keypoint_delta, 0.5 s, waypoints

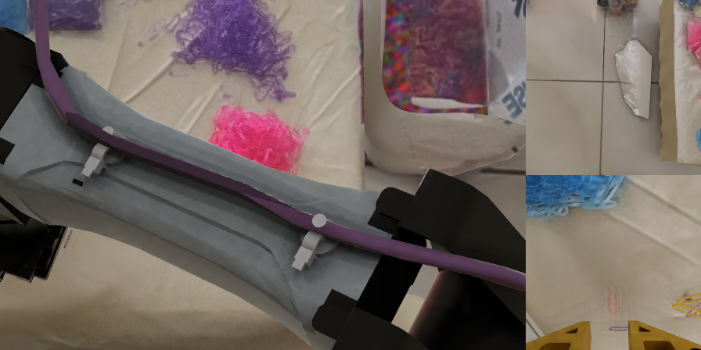R -59 754 159, 2 100 0, 33 0 94, 15. L -353 483 211, -2 88 48, 100 2 0, 93. Camera 790, 13 96 25, 99 -13 0

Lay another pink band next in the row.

R499539503513499489513500498 L500500500
